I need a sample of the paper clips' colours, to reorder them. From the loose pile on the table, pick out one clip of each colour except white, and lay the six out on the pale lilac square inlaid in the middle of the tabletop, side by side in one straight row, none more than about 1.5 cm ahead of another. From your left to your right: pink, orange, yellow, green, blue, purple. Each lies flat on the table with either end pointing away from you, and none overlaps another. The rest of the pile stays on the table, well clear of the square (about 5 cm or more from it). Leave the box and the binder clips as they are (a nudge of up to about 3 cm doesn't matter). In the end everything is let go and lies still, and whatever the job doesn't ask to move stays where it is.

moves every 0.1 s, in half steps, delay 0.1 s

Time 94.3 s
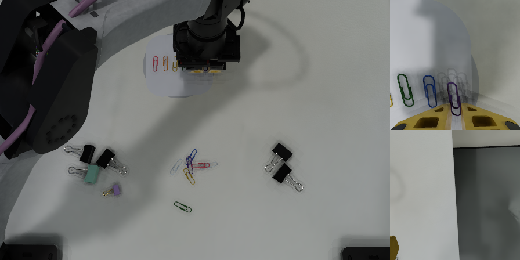C571 R588598322503588547600498498094 L499671334499600500600501500007

L497504505
L497502505
hold
hold
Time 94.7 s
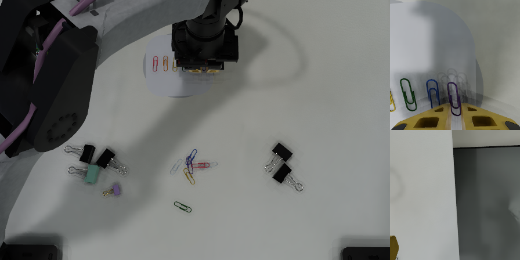C571 R588598322503588547600498498094 L499672334499600499600501499007

L504496501
L502496500
hold
hold
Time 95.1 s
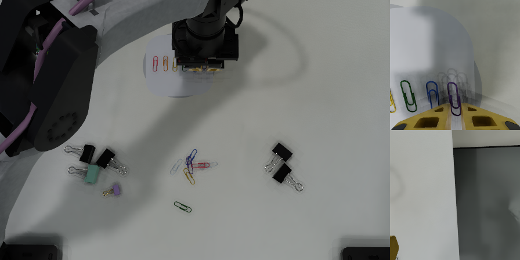C571 R588598322503588547600498498094 L499671335499600500600501499007

hold
L502500498498500500511
L502500498498500500511
L502500500498500500508
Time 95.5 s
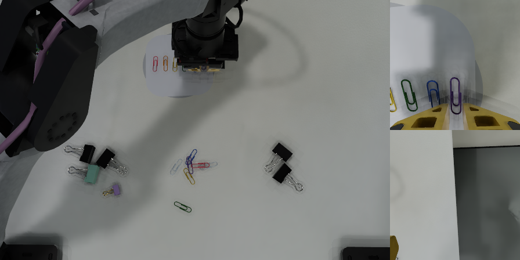C571 R588598322503588547600498498094 L499671335499600499600501499017

hold
hold
hold
L502490500
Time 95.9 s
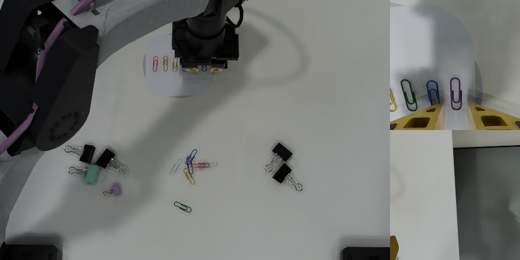C571 R588598322503588547600498498094 L499671335498600499600502499017

L500480500
L495458497504500499500
L491440494
L469414483518500499500
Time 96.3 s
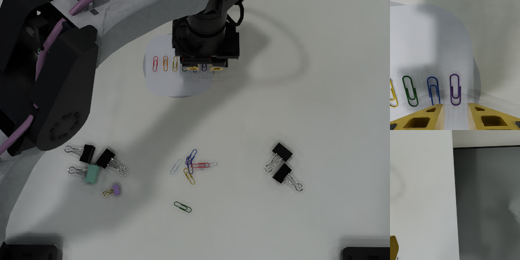C571 R588598322503588547600498498094 L499670334498600498600502499017

L451384474530500497500
L429364464546500496500
L426360471560500493500
L426382473564500495500
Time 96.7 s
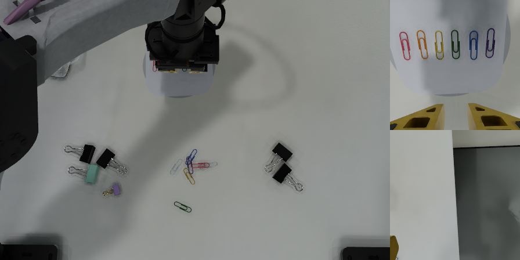C571 R588598322503588547600498498094 L487654326497599510600503498017

L429400476562498495500
L445426489552496497500
L458440501544496496500
L480462512532496496500
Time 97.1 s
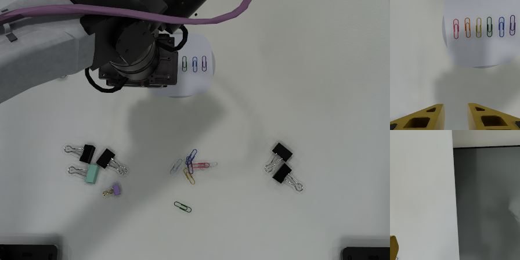C571 R588598322503588547600498498094 L476642320498595531600503497017

L492476512524496498500
L500484512518496497500
L502484510516496497500
L499486508513496496500
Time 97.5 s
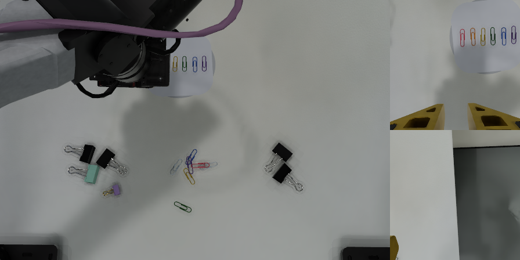C571 R588598322503588547600498498094 L475641320498593536600503498017

L499486508511496496500
L499486506509498496500
L501486506508498497500
L500492502
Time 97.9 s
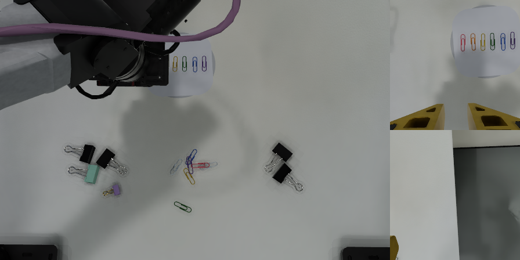C571 R588598322503588547600498498094 L475640321498592540600502499017

hold
hold
hold
hold
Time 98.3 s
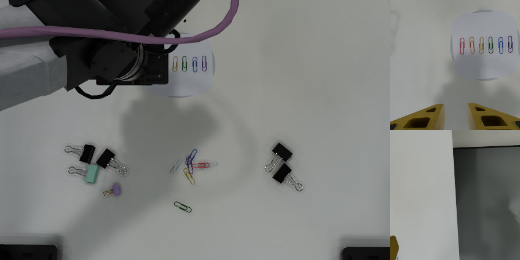C571 R588598322503588547600498498094 L475639321499591541600502499017

hold
hold
hold
hold
